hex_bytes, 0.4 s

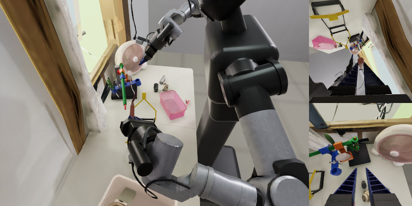R -79 595 931, -63 77 10, 15 0 99, 29. L -77 512 424, -36 46 81, -90 -39 -18, 16. Camera 828, 1 71 70, 100 -1 0

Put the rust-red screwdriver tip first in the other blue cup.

800800800800800800B676058319257F76DBB74FFF
